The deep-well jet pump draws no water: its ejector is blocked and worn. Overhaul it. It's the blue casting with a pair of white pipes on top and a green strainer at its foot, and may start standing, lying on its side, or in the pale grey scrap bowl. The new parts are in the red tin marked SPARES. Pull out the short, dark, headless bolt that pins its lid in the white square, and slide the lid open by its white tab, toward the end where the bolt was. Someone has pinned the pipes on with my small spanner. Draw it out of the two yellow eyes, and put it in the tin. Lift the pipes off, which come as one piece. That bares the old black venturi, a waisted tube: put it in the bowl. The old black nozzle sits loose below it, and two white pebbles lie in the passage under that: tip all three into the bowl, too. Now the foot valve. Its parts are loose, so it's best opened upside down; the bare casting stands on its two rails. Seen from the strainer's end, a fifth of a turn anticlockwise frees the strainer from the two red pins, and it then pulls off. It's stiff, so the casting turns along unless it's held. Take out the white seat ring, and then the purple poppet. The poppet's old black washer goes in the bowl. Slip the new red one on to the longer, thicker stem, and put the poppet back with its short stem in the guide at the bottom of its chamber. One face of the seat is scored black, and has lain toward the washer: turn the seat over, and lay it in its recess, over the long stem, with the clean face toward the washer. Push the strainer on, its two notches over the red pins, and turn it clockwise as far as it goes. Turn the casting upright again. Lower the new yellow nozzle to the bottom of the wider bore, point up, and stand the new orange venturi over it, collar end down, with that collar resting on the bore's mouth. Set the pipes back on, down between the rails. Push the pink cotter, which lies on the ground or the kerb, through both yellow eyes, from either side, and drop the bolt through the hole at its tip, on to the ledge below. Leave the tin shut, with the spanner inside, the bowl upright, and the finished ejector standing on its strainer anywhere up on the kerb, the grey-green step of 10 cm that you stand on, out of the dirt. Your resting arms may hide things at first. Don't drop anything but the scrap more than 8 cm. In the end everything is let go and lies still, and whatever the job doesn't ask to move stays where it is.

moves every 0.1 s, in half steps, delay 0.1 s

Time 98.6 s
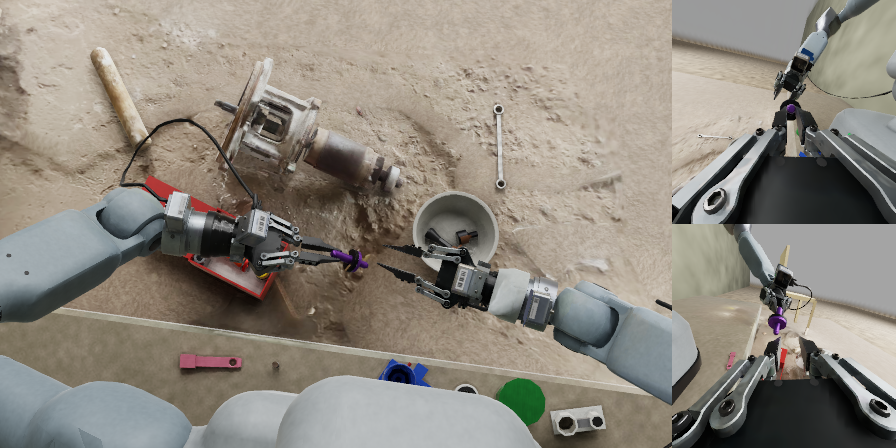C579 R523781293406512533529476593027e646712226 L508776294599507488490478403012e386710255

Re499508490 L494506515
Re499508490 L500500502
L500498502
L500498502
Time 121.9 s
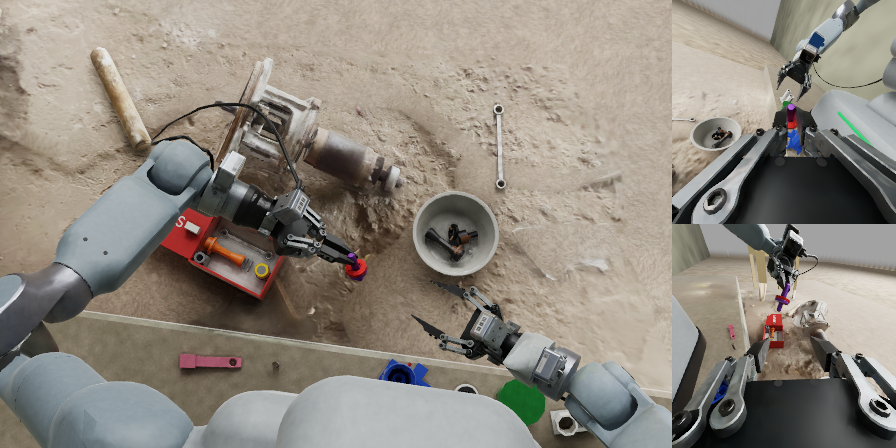C579 R542806278421539548547488587061e639720184 L516796291587520455464464414012e407738258

R561574426484468454500 L527532422543544505490e506478546
R559574426484468454500 L523536421543546507490
R559574426484468454500 L522534419541546509490
R559572426484468454500 L528530420541546507490
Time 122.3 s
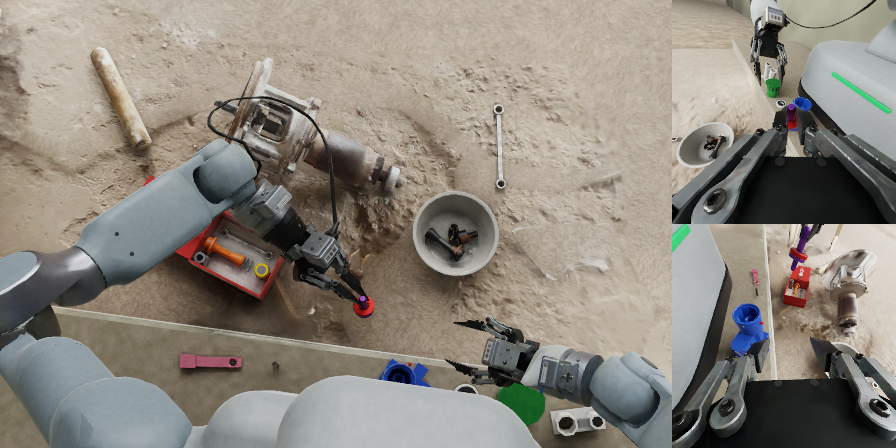C579 R555823262432569524521487597061e645712188 L520805275568541440439487422012e409736265

R559572426486468453500 L526522430535540504490
R558572428486468455500 L521518441527532503490e516490530
R545560438487474463500 L510508471514516502490e505484528
R534548451488480471500 L503500488504506501490
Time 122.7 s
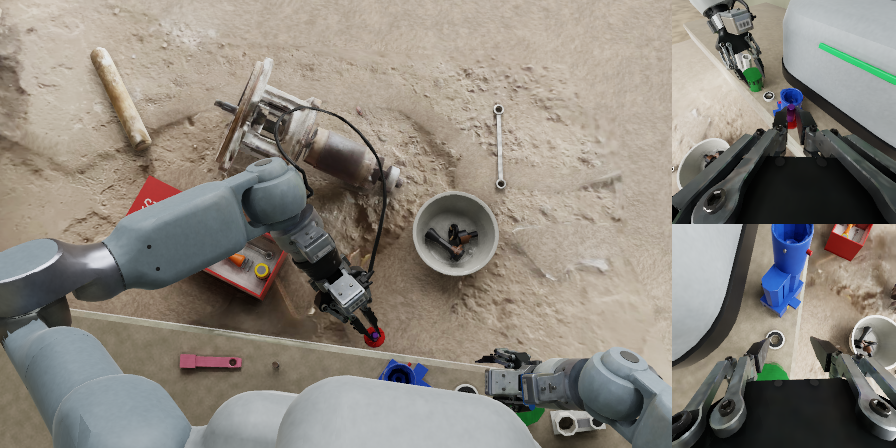C579 R568838247456590502495495600061e645713191 L524811263551558436422500438012e412736269

R517524474494490485500
R503508494
hold
hold
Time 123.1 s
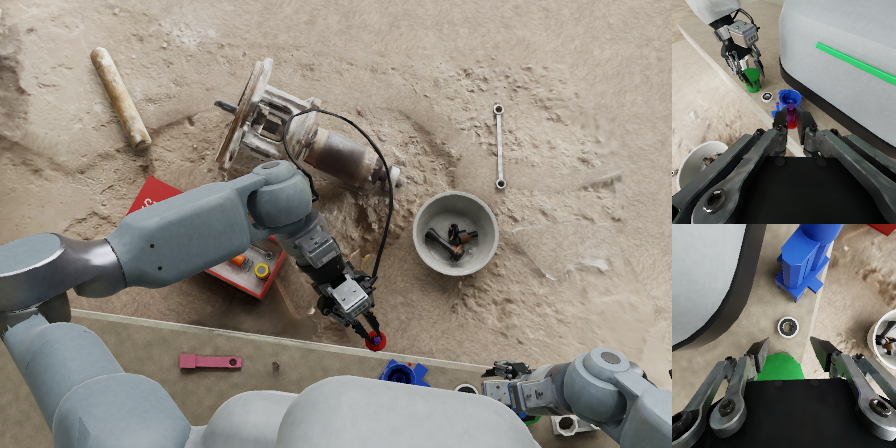C579 R571842242465594497488499599061e643717192 L525811262550558436421500439012e412735271

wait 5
R492526499 L514502482
R482550498 L526506463
R475566493 L537506441500500498490
R477570493 L541506437
R483556492 L539508439500498498490
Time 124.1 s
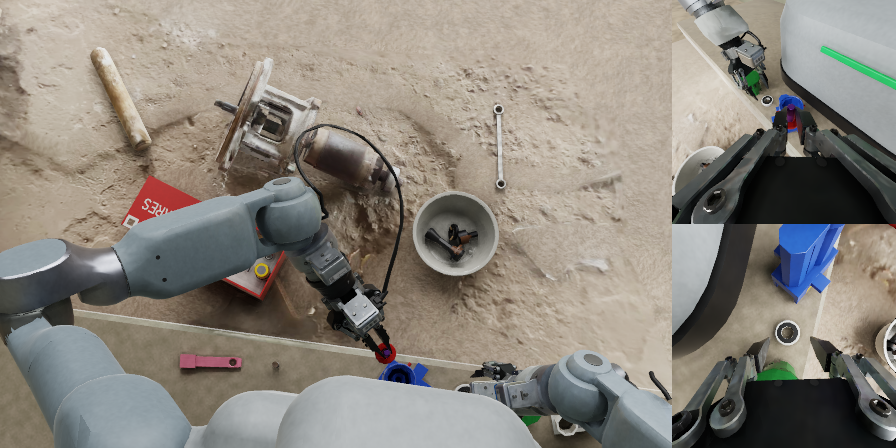C579 R567852242466594497488499599061e639724192 L530812256551559437422501438012e413737269

R489538493 L538512445
R496520499 L520524463
R498512500 L510532483
R500504500500498500460 L500524498
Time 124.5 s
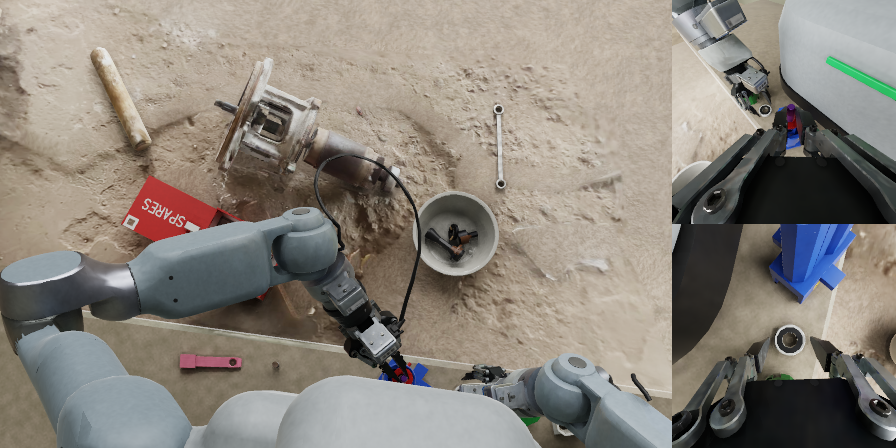C579 R565859241466594497488499599061e636729192 L536815247552559438422501437012e416740267

R500502500500498500460 L500510498
R498500498498500500460
R498500498498500500460
R500500498500500500460
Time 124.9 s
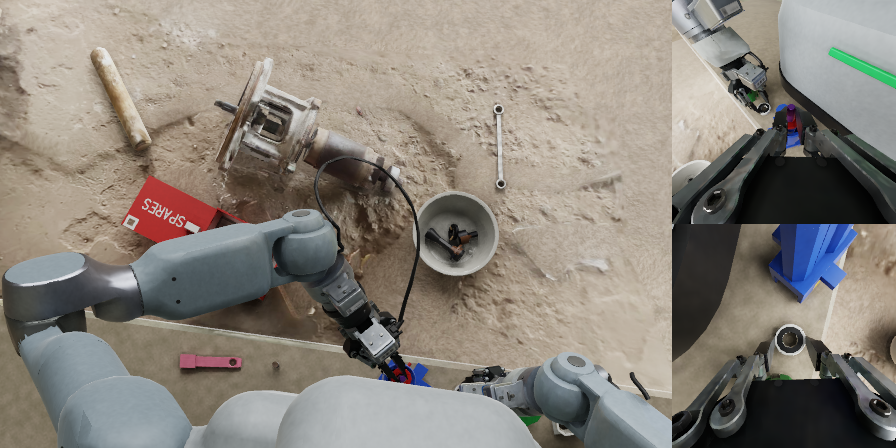C579 R565859242466594496487499599045e636730192 L535817247552559438422501437012e416741267

R500500498500500500460
hold
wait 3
L500506500
L500510500
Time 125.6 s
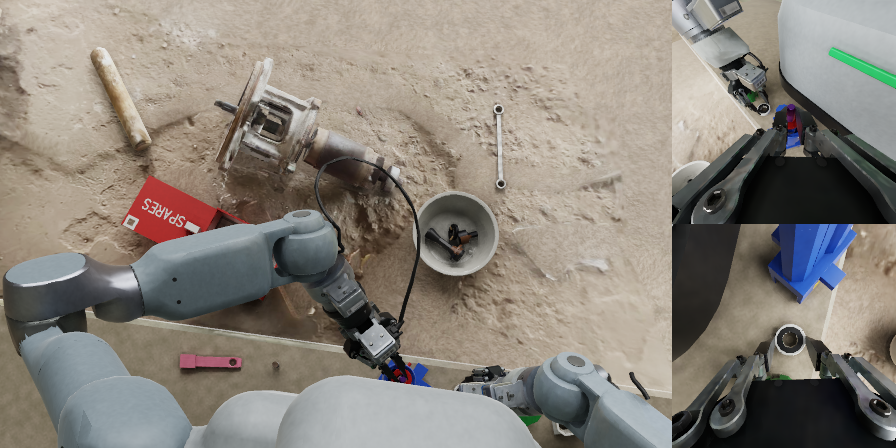C579 R565859242466594496487499599045e635730192 L536818247552559437422501437012e417741267

L500514500
L500514500
L500516498
L500516498
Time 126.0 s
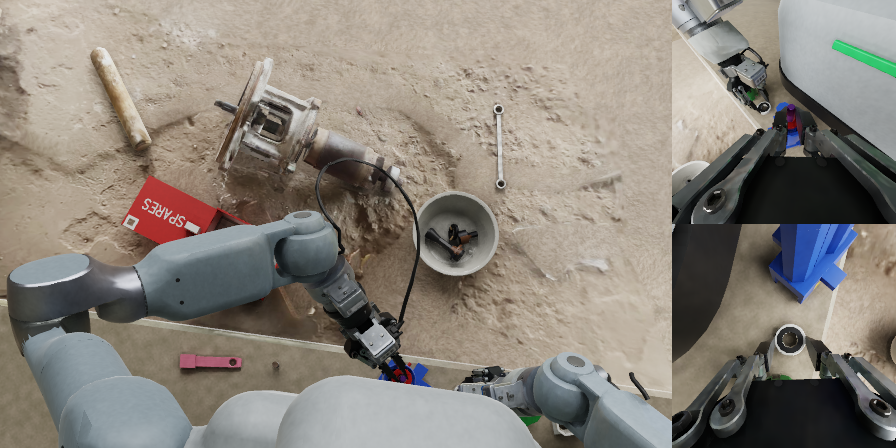C579 R565859241466594496487499599045e635730192 L536820247552559438422501437012e417742266

L500514498
L500514500
L500514498
L500512498
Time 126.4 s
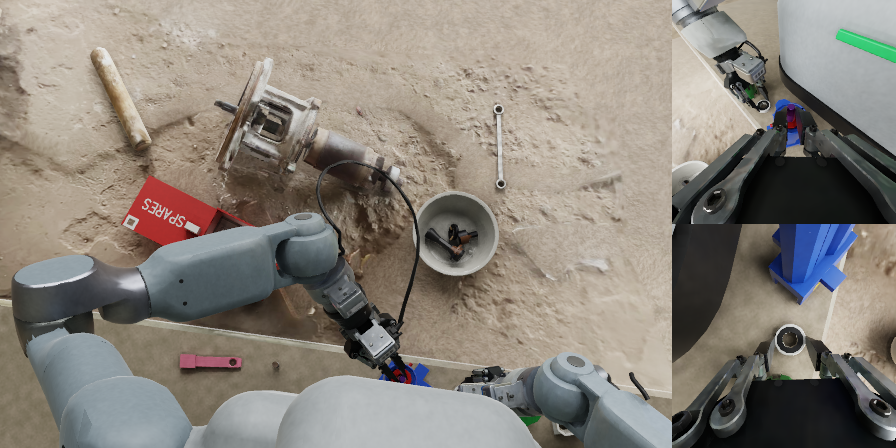C579 R565859241466594496487499599045e635730192 L536823247552559438422501437012e418743266

L500510498
L498510500
L498510500
L500510500
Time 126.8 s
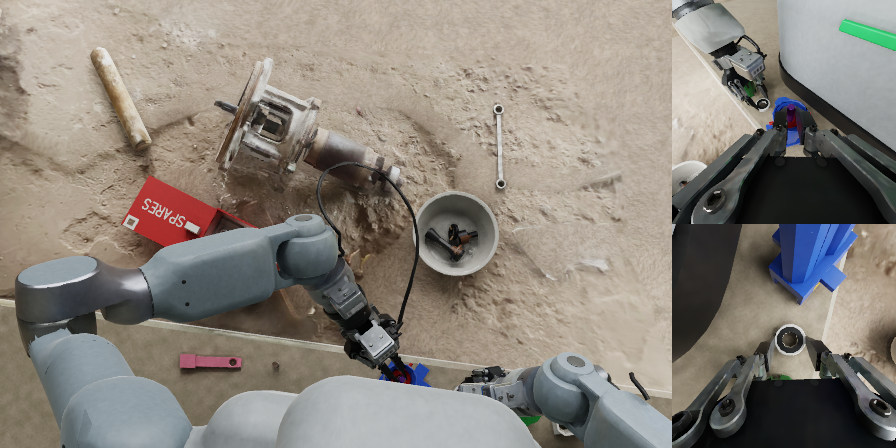C579 R565859241466594496487499599045e635730192 L536825247552558437422501437012e419743266

L500500500
L500500500
hold
hold
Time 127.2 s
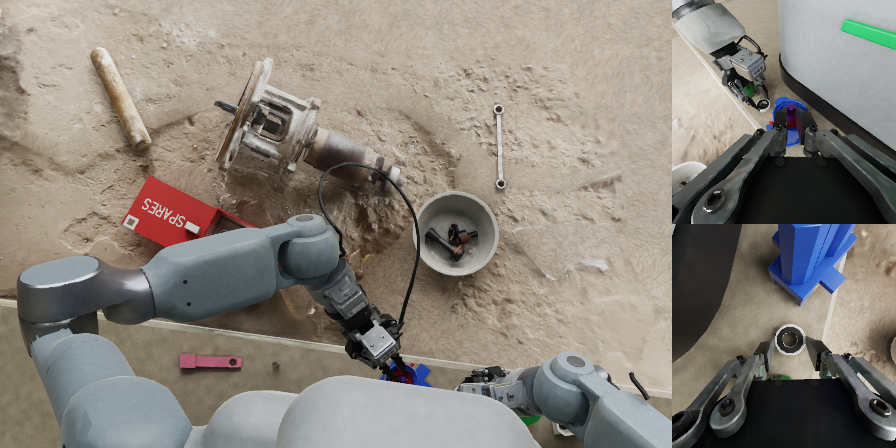C579 R565859241466594496487499599045e635730192 L536825247552558437422501437012e419743266

hold
L498500500500500500514
L498500500500500498513
L498500500500500498511
hold
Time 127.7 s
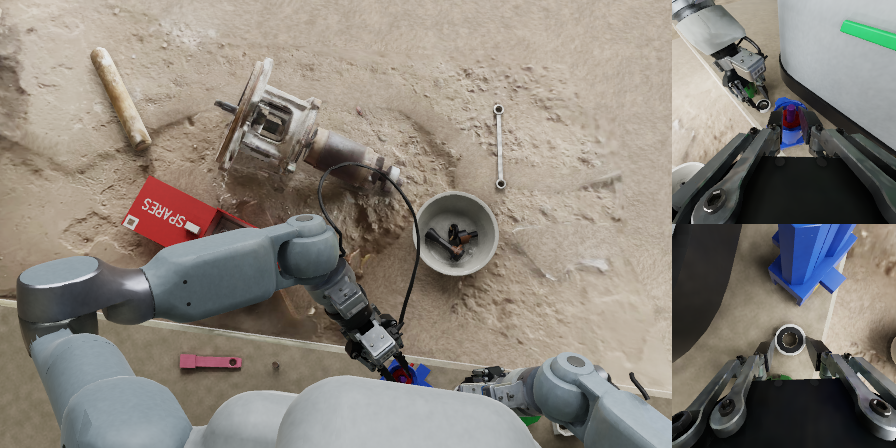C579 R565859241466594496487499599045e636730192 L536824247552558437422502437022e419743266

hold
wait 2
R500472500
R500444500
R495406507 L500478500
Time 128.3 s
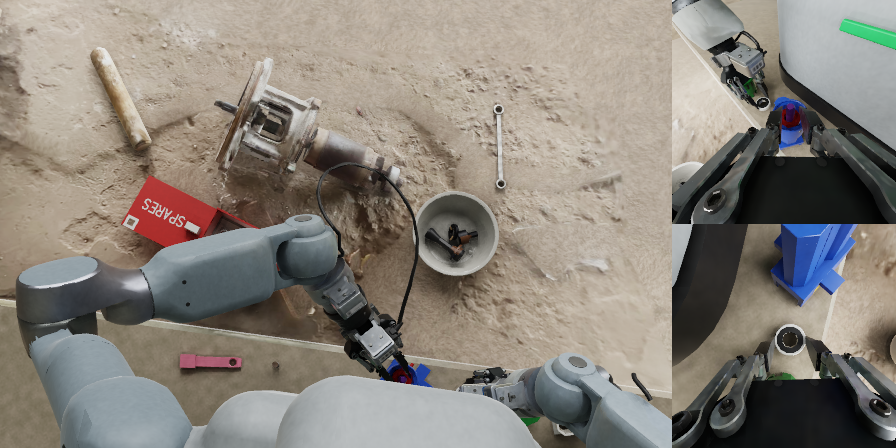C579 R566856241466594496488500599045e637727192 L536825247552558437422502437023e419743266

R487384512500496504490 L500454500
R461382527501484508490 L497446506500498498540
R440392540501476510490 L493448511497494494540
R426398553501470512490 L476514519491486489531
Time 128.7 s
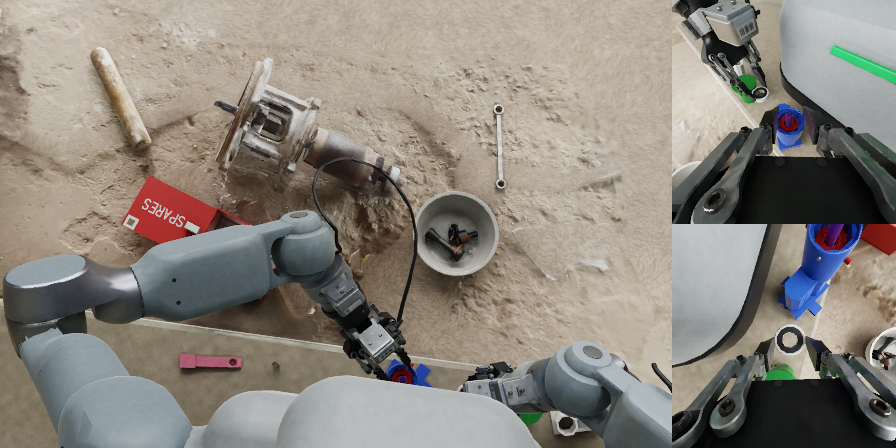C579 R561835242464593491481502598045e642719194 L535817247554557438423502436043e416741265

R425404560500468514490 L465574524484480484512
R434422556501474512490 L447618527480474488500
R447438547503480510490 L448620533480472488500
R471466524503488506490 L457600527485478492500e536544463
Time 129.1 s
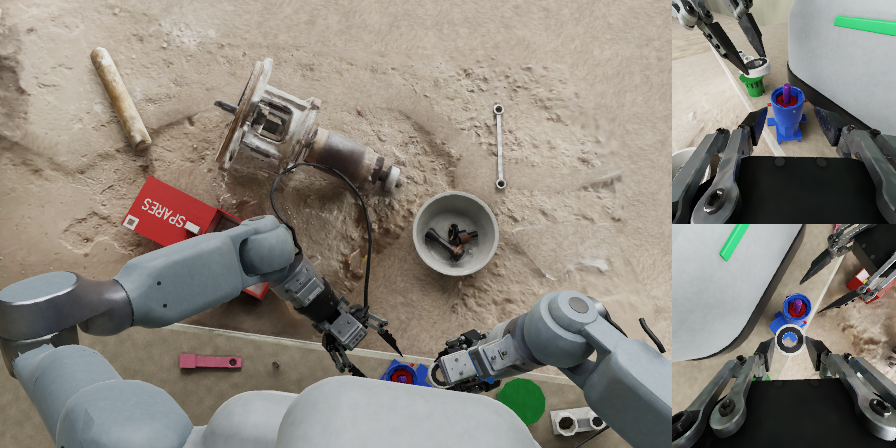C579 R549820250460590483464501593045e640725202 L530826251566545440432504427065e414743261

R490488513 L462586523487482496500e541542469
L484544516494488497500
L493520507
hold
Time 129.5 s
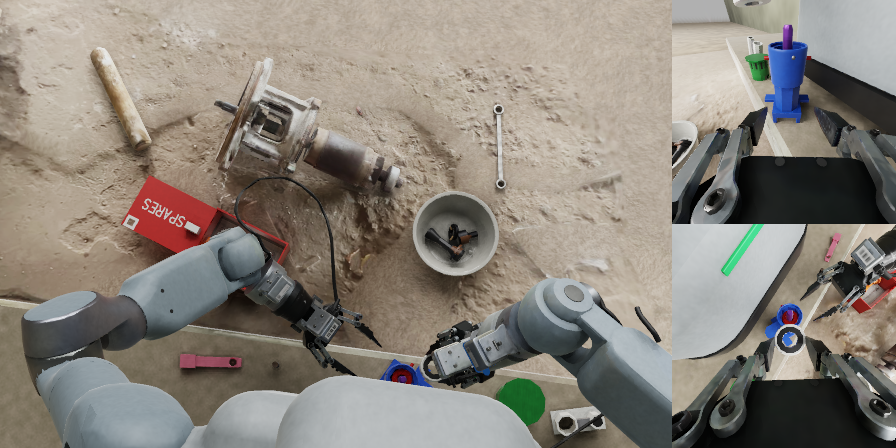C579 R546815253458589482459499591045e639728205 L523842256576536445441500419065e420750255

hold
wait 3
L523508487
L543516473500502498500
L559520458
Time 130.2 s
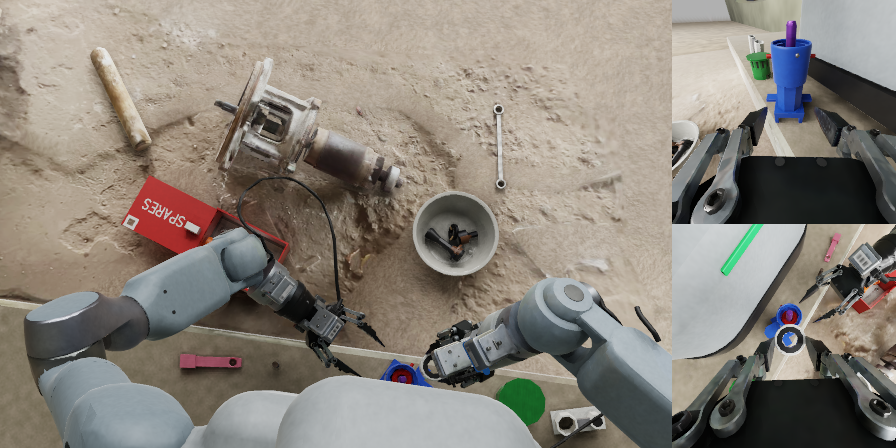C579 R546815253458589482459499591045e639728205 L526843255576536446442501419065e422751255

L557526457498502500500
L540522465
L527516475e526518483
L510512487e516512484
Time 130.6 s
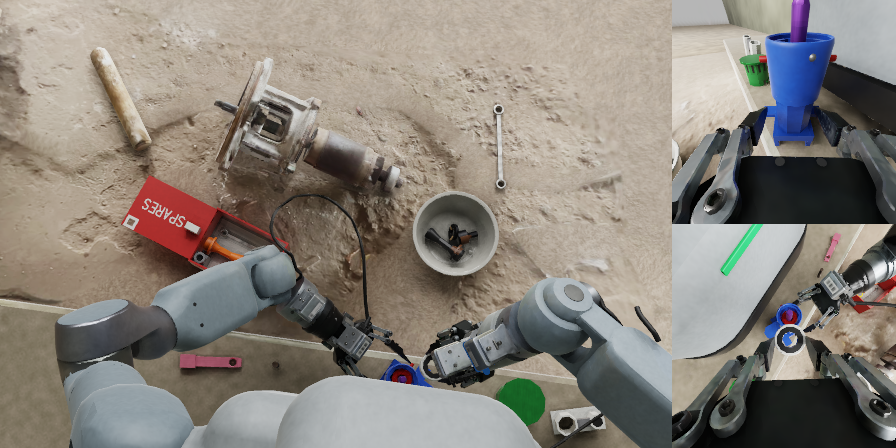C579 R546815253458589482459499591045e639728205 L536846249576535445441502419065e429755253

L507504493
L500504498498500500460
L498504498498500500460
L500502500500500500460
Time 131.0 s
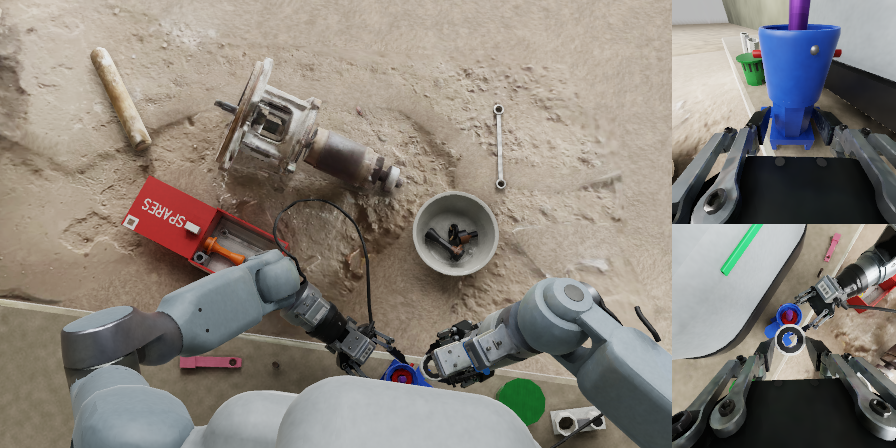C579 R546815253458589482459499591045e639728205 L538848247576535444441501420049e430756251

L500500500500500500460
L500500500500500500460
L498500500500500500460
hold
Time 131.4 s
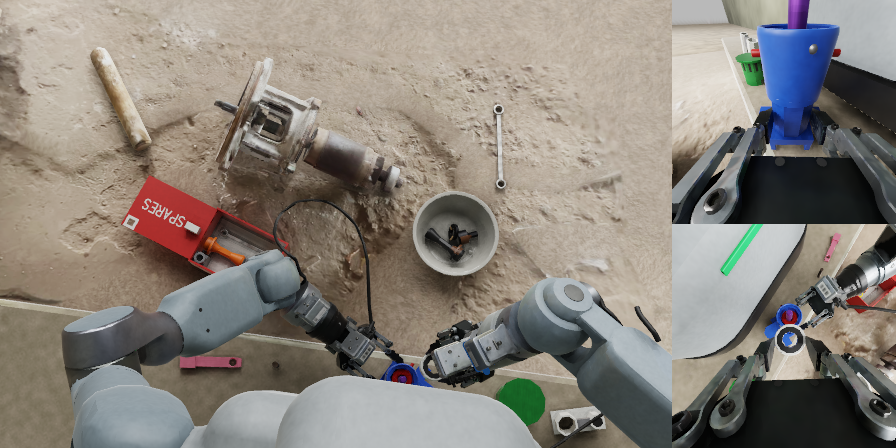C579 R546815253458589482459499591045e639728205 L538848247576535444441501420044e431757251

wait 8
R476500489497500506490
R453500480494500513490
R440502471492500515490
R440506473492502515490
R462520483493502511490
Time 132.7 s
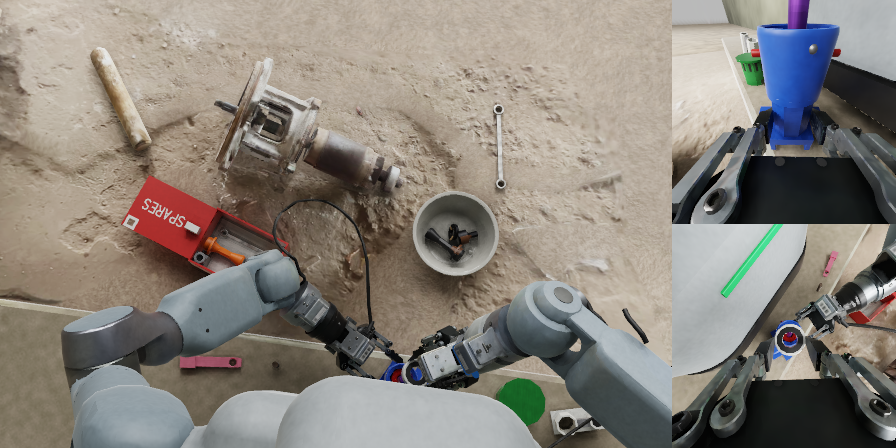C579 R537815250451585479459499591045e637731205 L538848247576535444441501420044e431756251

R487532492
R501532496
R500528496e499502506
R500520498e499502506
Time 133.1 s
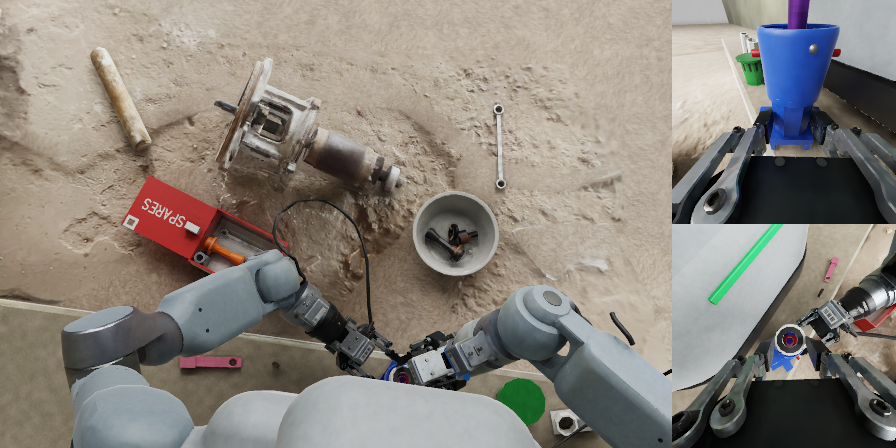C579 R534821248448583477459500591045e634734204 L538848247576535444441501420044e431756251

R500514500
R500510500
R500510500
R502508500
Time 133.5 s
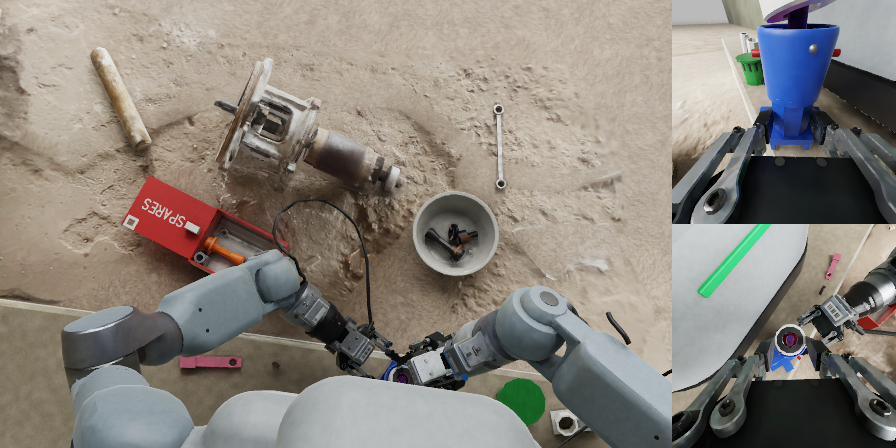C579 R534823248448583477459500591045e634735205 L538848247576535444441501420044e431756251

R502506500
R502502500
R504502501
R502502500503500492490
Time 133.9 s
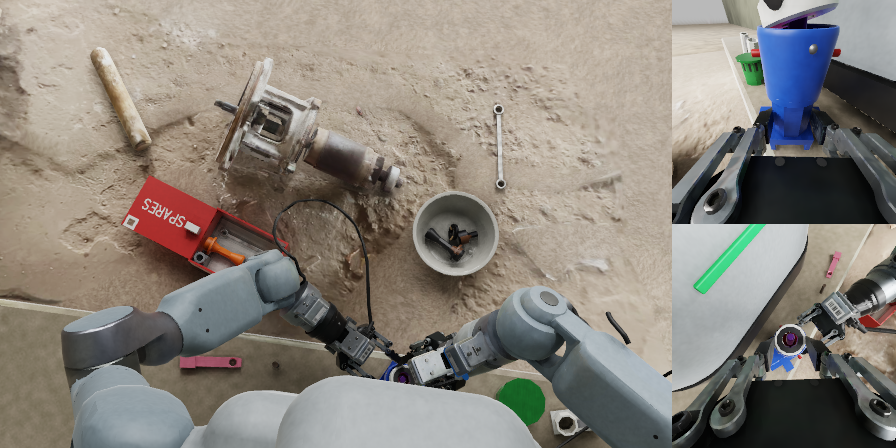C579 R534824248448583477459500591045e634735205 L538848247576535444441501420044e431756251

R500504500508500485490
R500504498510498481490
R500504498509500479490
R498504498509500479490
